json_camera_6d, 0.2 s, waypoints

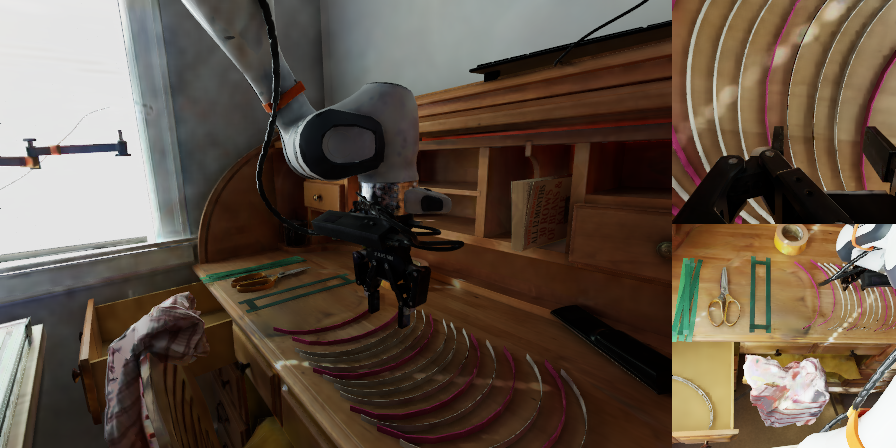R 85 147 531, 4 98 21, -63 -14 77, 62. Camera 316, -4 -98 -20
{"arm": {"position": [0.085, 0.147, 0.531], "rotation": [-0.779, 0.160, -0.606, -0.626, -0.140, 0.767], "gripper": 0.062}}

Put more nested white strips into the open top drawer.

{"arm": {"position": [0.085, 0.148, 0.530], "rotation": [-0.780, 0.163, -0.605, -0.625, -0.139, 0.768], "gripper": 0.061}}
